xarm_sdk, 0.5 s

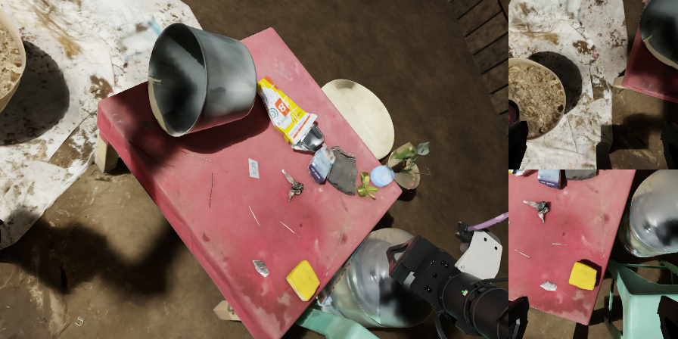R 279 -356 301, 47 -1 -88, 1 -100 1, 90. L 279 348 303, 47 -2 -88, -1 -100 1, 90. Camera 1 3 698, 52 -13 -85, 47 -78 41
right.set_servo_cartesian([279.3, -356.1, 301.1, 179.2, -28.2, 0.7])
right.set_gripper_position(850)
left.set_servo_cartesian([279.5, 347.6, 302.9, 179.1, -27.8, -0.2])
left.set_gripper_position(850)

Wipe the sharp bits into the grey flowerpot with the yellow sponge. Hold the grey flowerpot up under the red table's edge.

right.set_servo_cartesian([271.3, -351.4, 253.1, 179.6, -26.1, -3.2])
left.set_servo_cartesian([293.8, 310.1, 269.6, 163.9, -34.3, 11.6])
